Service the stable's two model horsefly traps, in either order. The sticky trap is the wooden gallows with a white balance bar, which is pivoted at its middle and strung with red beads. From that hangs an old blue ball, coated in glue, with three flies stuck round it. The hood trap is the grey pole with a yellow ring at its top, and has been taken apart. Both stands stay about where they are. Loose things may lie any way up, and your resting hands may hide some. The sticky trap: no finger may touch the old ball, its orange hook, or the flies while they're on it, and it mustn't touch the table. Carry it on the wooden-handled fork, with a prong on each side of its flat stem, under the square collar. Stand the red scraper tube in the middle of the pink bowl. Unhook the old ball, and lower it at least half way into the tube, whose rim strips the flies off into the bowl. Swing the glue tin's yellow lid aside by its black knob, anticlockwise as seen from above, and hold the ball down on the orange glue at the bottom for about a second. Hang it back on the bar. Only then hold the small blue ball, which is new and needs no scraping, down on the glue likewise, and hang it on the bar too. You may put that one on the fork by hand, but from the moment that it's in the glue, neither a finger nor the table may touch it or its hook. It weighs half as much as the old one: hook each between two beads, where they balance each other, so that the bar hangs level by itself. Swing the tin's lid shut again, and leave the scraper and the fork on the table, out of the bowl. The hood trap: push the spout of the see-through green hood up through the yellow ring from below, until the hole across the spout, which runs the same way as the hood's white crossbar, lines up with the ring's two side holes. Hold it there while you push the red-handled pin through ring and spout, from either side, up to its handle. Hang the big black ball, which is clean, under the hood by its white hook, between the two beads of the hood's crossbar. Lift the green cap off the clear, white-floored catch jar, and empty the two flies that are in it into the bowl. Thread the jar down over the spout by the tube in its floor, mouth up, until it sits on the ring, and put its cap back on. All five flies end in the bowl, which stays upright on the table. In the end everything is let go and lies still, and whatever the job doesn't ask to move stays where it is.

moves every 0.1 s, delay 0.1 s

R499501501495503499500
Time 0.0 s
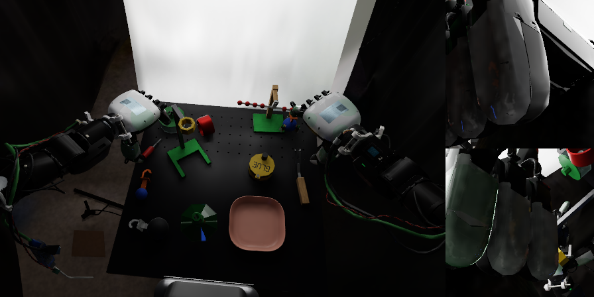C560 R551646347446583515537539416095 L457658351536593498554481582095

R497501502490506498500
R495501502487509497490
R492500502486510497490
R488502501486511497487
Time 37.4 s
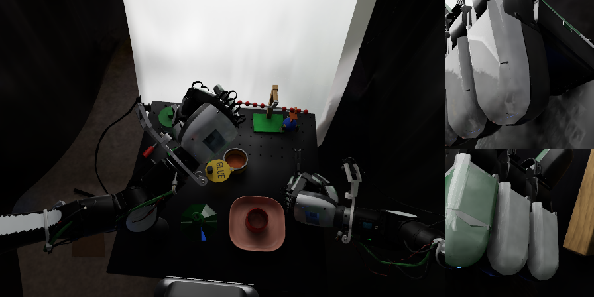C560 R554674330496576564600500506034 L490613345500547588584453525063

R498508499
R498508499
R499509499
R498509499
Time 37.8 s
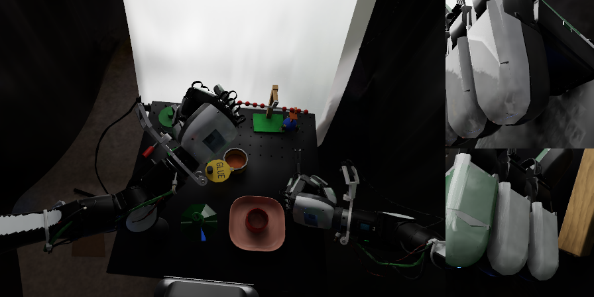C560 R554677330496577564600500506034 L490613345500547588584453525063

R498507500
R498504499500500500464
R499502499500500500464
R499501499499500500479
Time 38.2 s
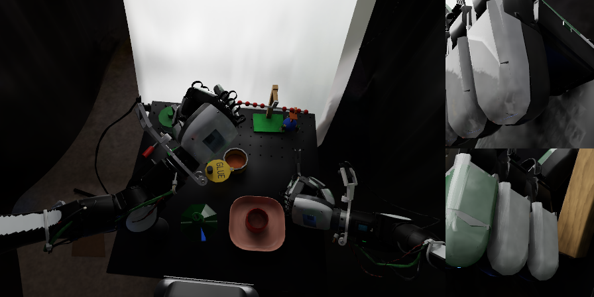C560 R554678330496576564600499506020 L490613345500547588584453525063

R500501500499500500486
R500500500500501501486
R500500500500500500486
hold
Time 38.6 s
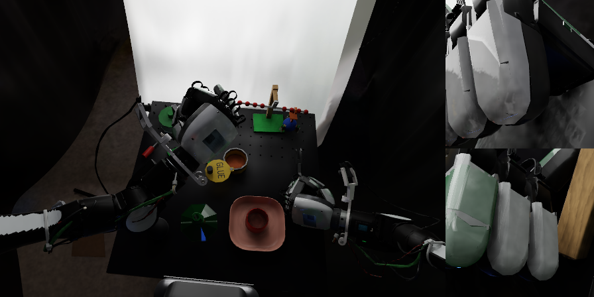C560 R554678330496576564600500506017 L490613345500547588584453525063

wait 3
R500491501498501500490
R501482503497501500490
R499477508494501500490
R500475515492502501490
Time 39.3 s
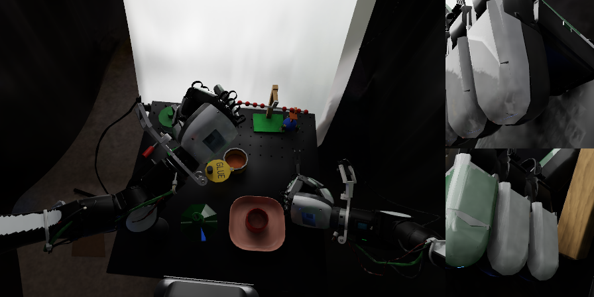C560 R552677329496583556600501506017 L490613345500547588584453525063

R501474521492503501490
R501476522491503501490
R499477523491502501490
R496478523491502502490
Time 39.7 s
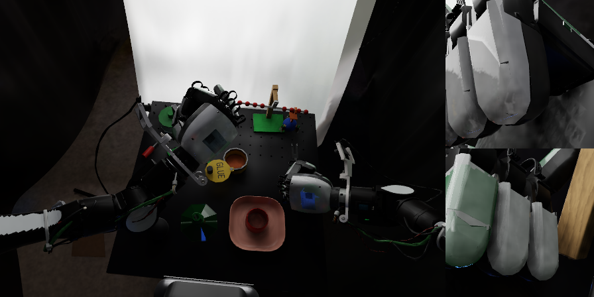C560 R551672333496591542600502504017 L490613345500547588584453525063

R494478523491502502490
R492479523490501503490
R490479523489501503490
R490479524488501503490
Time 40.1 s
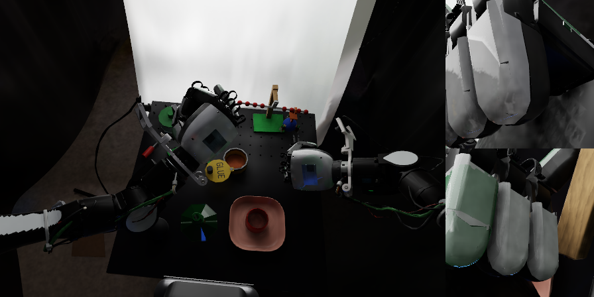C560 R551666339498597524600503500017 L490613345500547588584453525063

R490484518495501503490
R491490512
R495497503
R497499500
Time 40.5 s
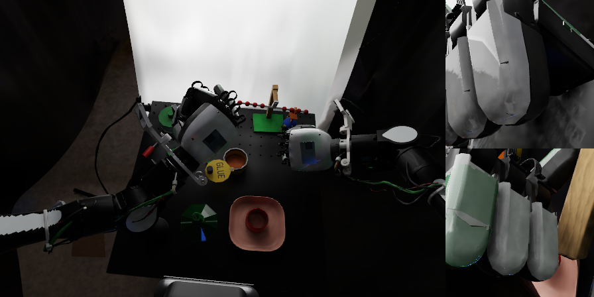C560 R550662345496599516600505497017 L490613345500547588584453525063

R498498500
R499498501
R499498501
hold
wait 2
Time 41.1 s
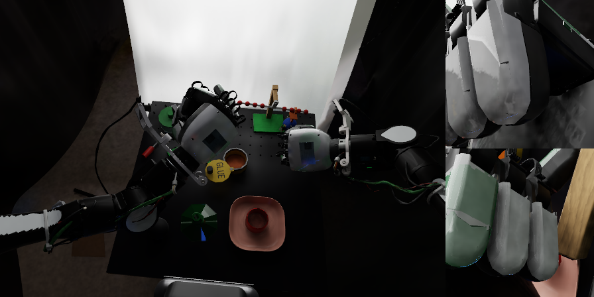C560 R549661345495598517600505497017 L490613345500547588584453525063

hold
R500500504
R500500509
R499500511
R499501512501500499490
R498501511
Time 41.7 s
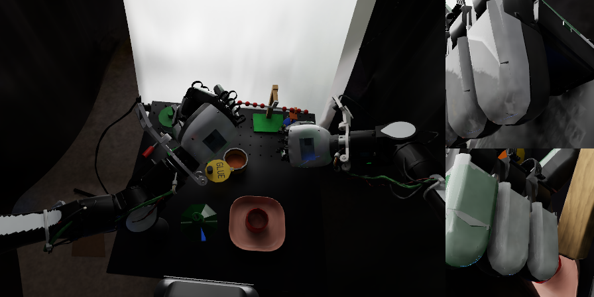C560 R550661348496598518600505497017 L490613345500547588584453525063

R497501511
R497501507
R497501507
R498501506
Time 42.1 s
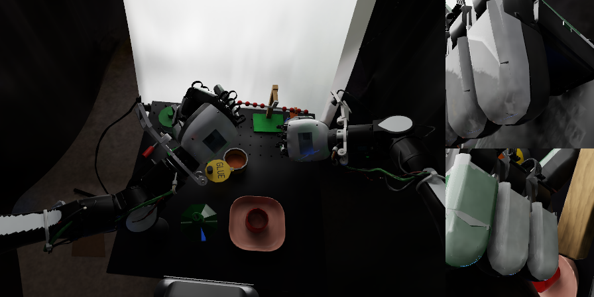C560 R550661351496598518600505498017 L490613345500547588584453525063

R499501507
R498501507
R498501508
R498501508
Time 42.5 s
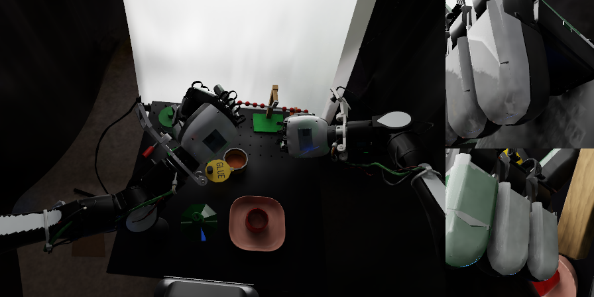C560 R550661354496598518600505498017 L490613345500547588584453525063

R498501505
R498501502
R498501500
hold
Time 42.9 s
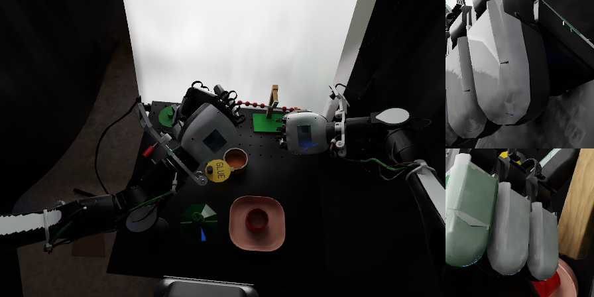C560 R549661356496598518600505498017 L490613345500547588584453525063

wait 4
R501496500
R503490500
R503486501
R504485501
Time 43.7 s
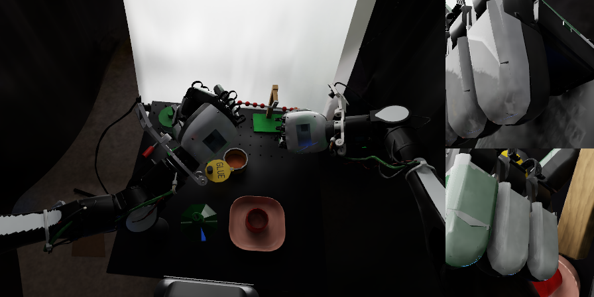C560 R549659356496598517600504498017 L490613345500547588584453525063

R506486500
R506486500
R506485501
R505485501
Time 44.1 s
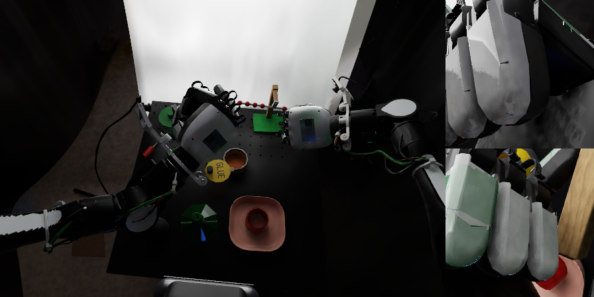C560 R550655355496599517600504498017 L490613345500547588584453525063

R502490505501502501490
R500495509
R499498510
R498499510500503500490
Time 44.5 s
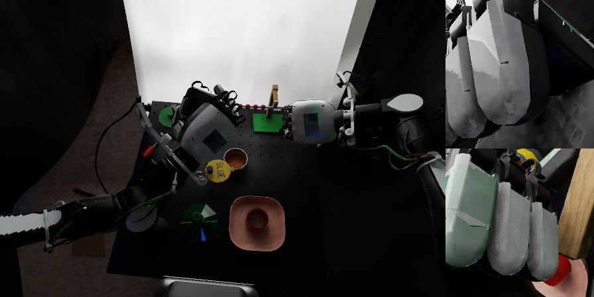C560 R551652357496598517600505497017 L490613345500547588584453525063

R495500509500503500490
R495501509501503500490
R495501509501503501490
R498500507500503501490
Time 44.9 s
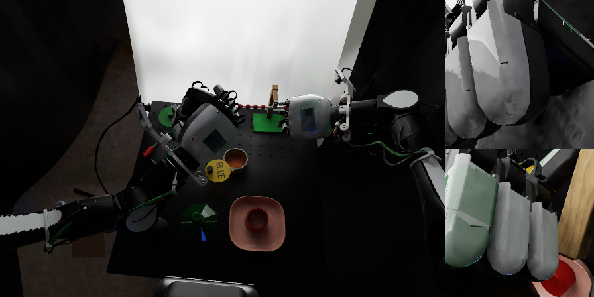C560 R550652360496598517600505493017 L490613345500547588584453525064

R499501504
R500500502
hold
hold
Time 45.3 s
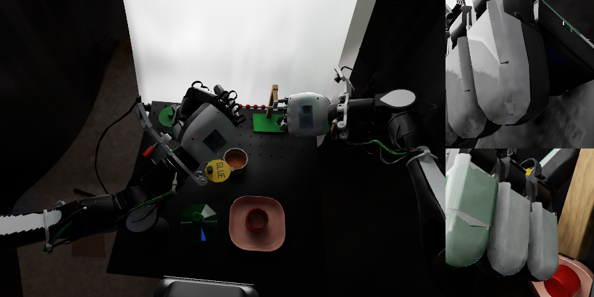C560 R550652361496598517599505491017 L490613345500547588584453525064

hold
R503502502501503499490
R507504503502505499490
R513505502502507499490
R521505501501509499490
R527503499501509499490
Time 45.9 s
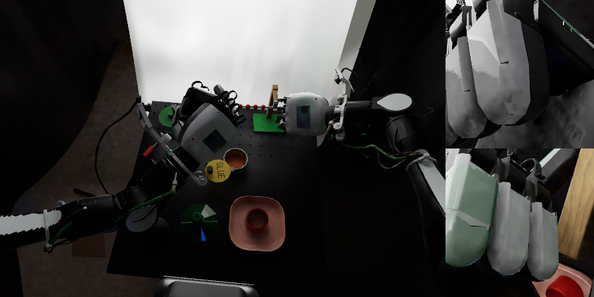C560 R551654363498598520599505484017 L490613345500547588584453525064

R528502495501508499490
R523501485500505499490
R517500476
R510499468500498500490
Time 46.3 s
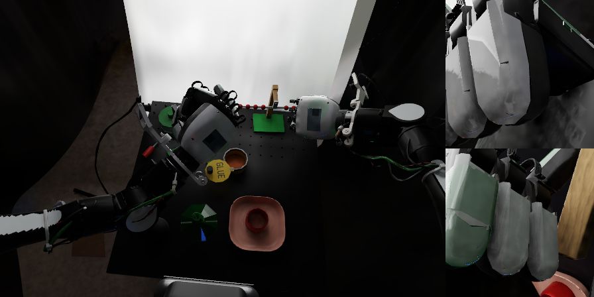C560 R558654360501598520597504477017 L490613345500547588584453525064

R508499464500496500490
R504498461500493500490
R500497461501490499490
R498498468500491500490
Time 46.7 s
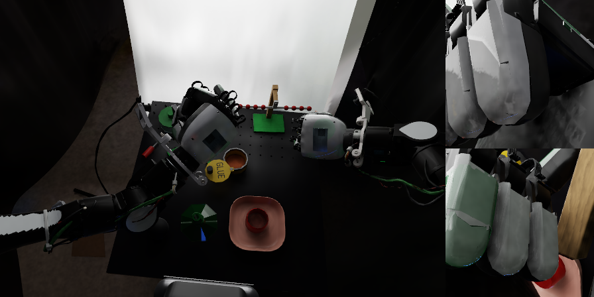C560 R557654348499598521599505485017 L490613345500547588584453525064

R495498468500490500490
R491497466501487500490
R491497466500487500490
R490498465500487500490
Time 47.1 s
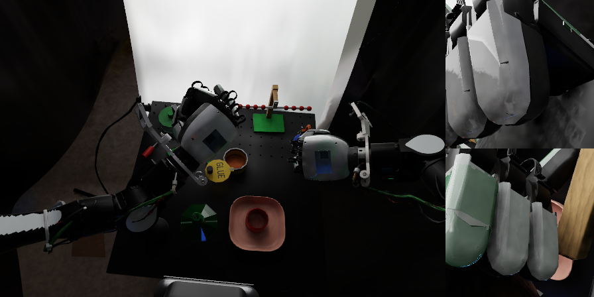C560 R553653334494598521600505504017 L490613345500547588584453525064

R490497464501486500490
R490498465500487500490
R490497465500487500490
R489497464501486501490
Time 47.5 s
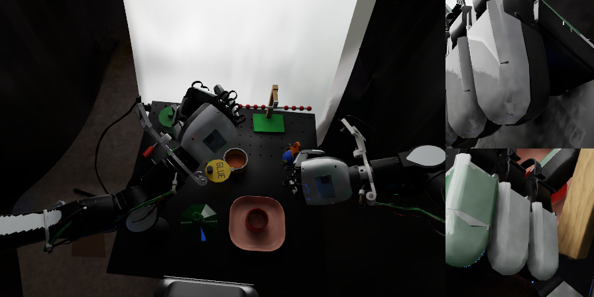C560 R547652322491597522597505522017 L490613345500547588584453525064

R489497466501486501490
R489498466500487500490
R488497465500486500490
R488497466500487501490
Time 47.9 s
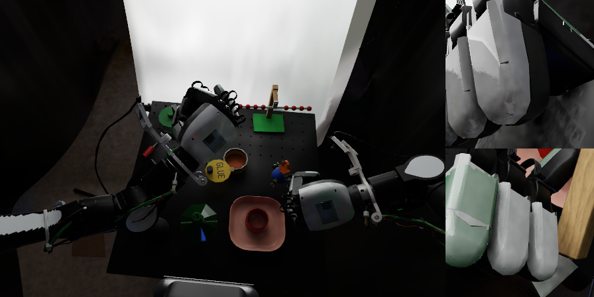C560 R543652311486597521592505538017 L490613345500547588584453525064

R489497469501488501490
R491498473501489500490
R493498476500491500490
R494497481500493500490
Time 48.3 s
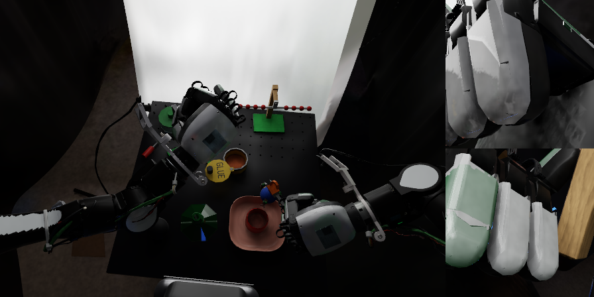C560 R538651300483597520585504553017 L490613345500547588584453525064

R495497485500494500490
R497498490500496501490
R498498492500497501490
R498499492500497500490
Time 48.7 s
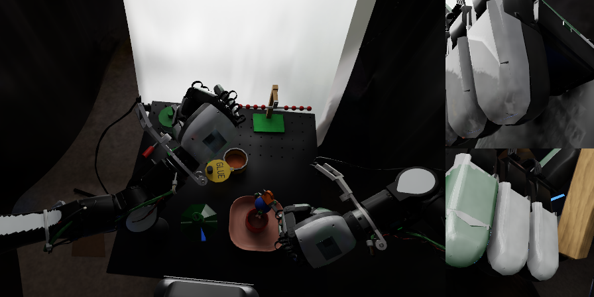C560 R536650295481596519581505559017 L490613345500547588584453525064

R498499490500497500490
R497499491500497500490
R498499491500497500490
R498499493
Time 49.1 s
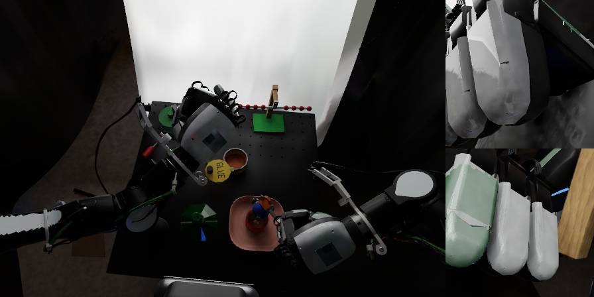C560 R535650293481596518579504562017 L490613345500547588584453525064

R499498495
R501499497
hold
hold
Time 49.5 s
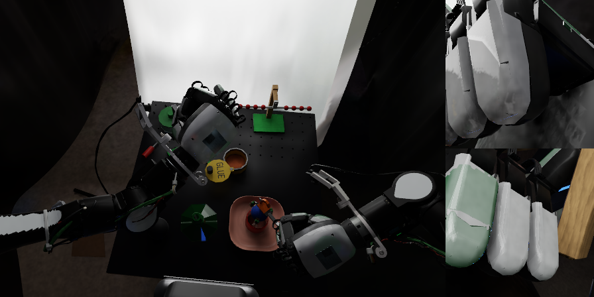C560 R534650291480596518578504563017 L490613345500547588584453525064

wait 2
R499504498502498499490
R498508496503498497490
R498514497501499498490
R497516499
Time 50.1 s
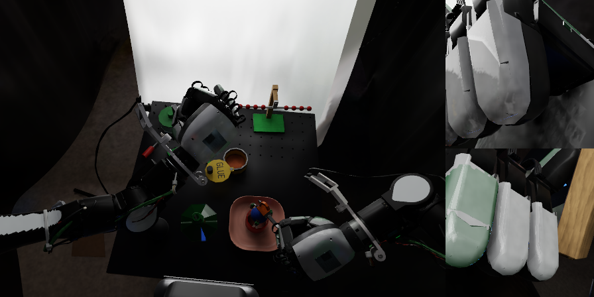C560 R534652290481596521576501565017 L490613345500547588584453525064

R499513499
R499512499
R498511500
R499512500
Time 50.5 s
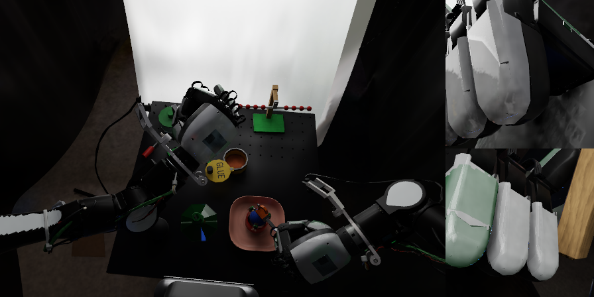C560 R534656290481596520576501564017 L490613345500547588584453525064

R499509500
R499507500
R499508500
R499506500
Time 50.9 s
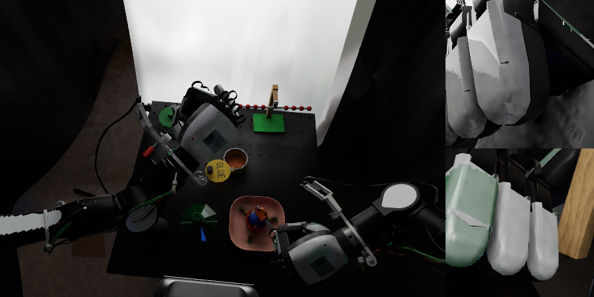C560 R534659290481596520577501564017 L490613345500547588584453525064

R499507500
R499507500
R499506500
R499504499
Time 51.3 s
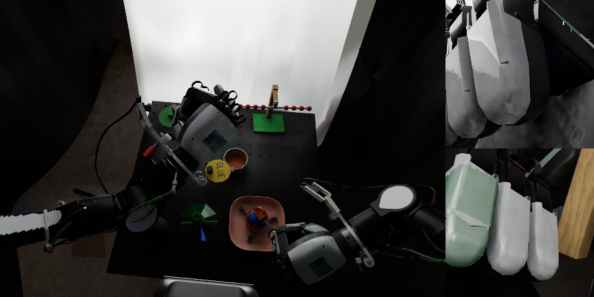C560 R534661290482596521577501564017 L490613345500547588584453525064

R499502499
hold
hold
R499498500
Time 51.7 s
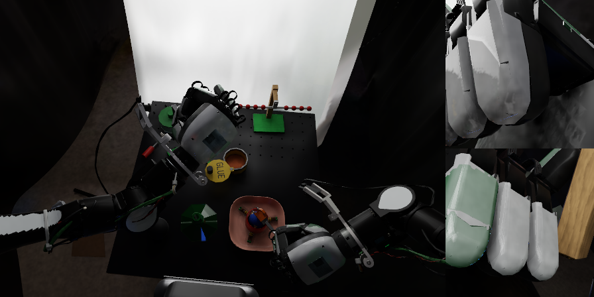C560 R534661290482596520577501564017 L490613345500547588584453525064

R499496500
R500489500
R501483500
R500475501
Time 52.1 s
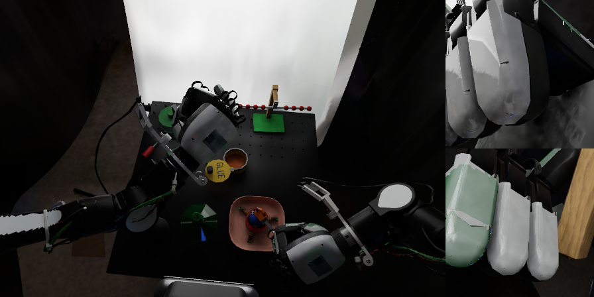C560 R534659290482597519577501564017 L490613345500547588584453525064

R500471502
R495474514502502501490
R490481525503504502490
R485490534503506502490
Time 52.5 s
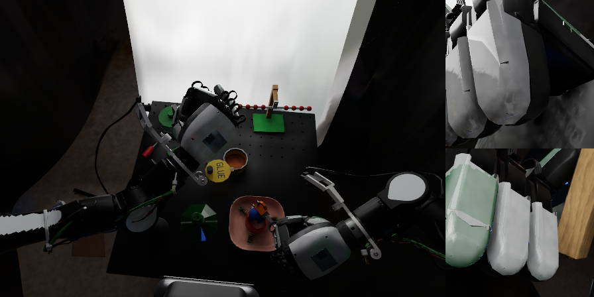C560 R533651292483597519578502563017 L490613345500547588584453525064

R483498537503506501490
R483500533502505501490
R482501532501505501490
R482501535501506501490
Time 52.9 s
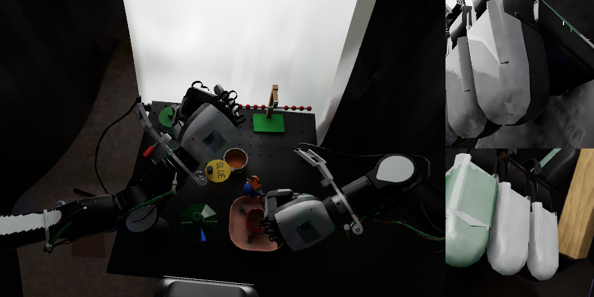C560 R528650306484596523583501555017 L490613345500547588584453525064

R482501533502505501490
R483501529502504501490
R485501524501504501490
R487500521500503501490
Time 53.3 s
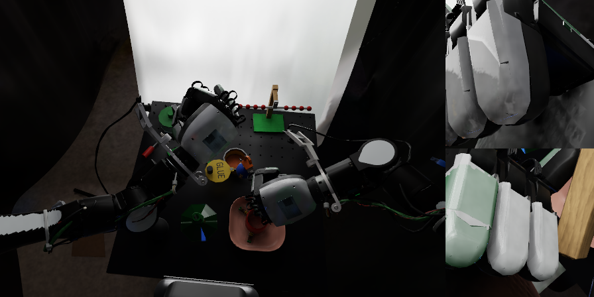C560 R524650316485595526587500550017 L490613345500547588584453525064

R490500518500503501490
R491500515
R493500510501502500490
R494499508
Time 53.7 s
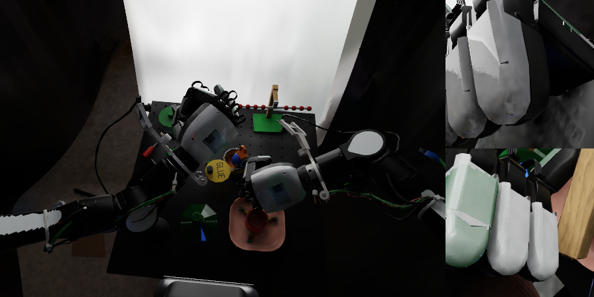C560 R521651322485595526589501546017 L490613345500547588584453525064

R496499508
R496500508500501501490
R496500509500502500490
R495500508
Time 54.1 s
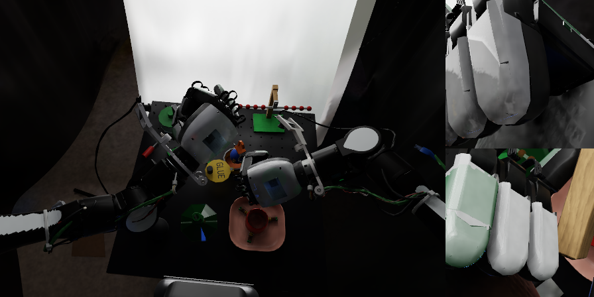C560 R520651325486595527589501545017 L490613345500547588584453525064

R496500506
R497499504
R499499502
hold
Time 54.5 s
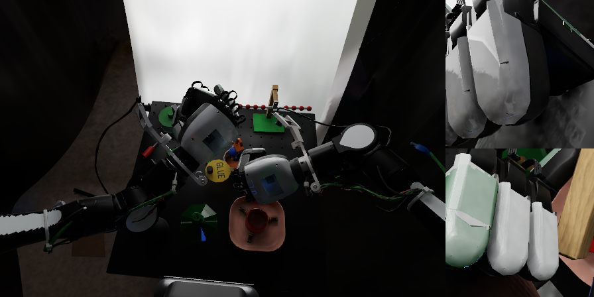C560 R519651327486595527590501544017 L490613345500547588584453525064

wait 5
R500504501
R500509502501500499490
R500514501
R500518499
